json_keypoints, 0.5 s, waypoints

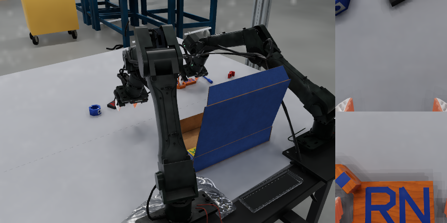R 627 -225 17, 50 -4 -86, -6 -100 1, 83. L 493 168 66, 48 8 -87, -4 -99 -11, 63. Camera -404 589 625, 71 -48 -51, -56 -83 0
{"right": {"points": [566.6, -220.5, 120.6, 630.1, -173.6, 16.5, 623.6, -276.5, 17.3]}, "left": {"points": [435.8, 158.3, 171.1, 491.6, 126.5, 61.5, 494.7, 208.8, 70.6]}}

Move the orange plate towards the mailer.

{"right": {"points": [566.6, -220.5, 120.6, 630.0, -173.3, 16.5, 623.6, -276.7, 17.3]}, "left": {"points": [487.3, 187.4, 163.4, 563.3, 170.4, 63.0, 540.9, 251.0, 67.3]}}
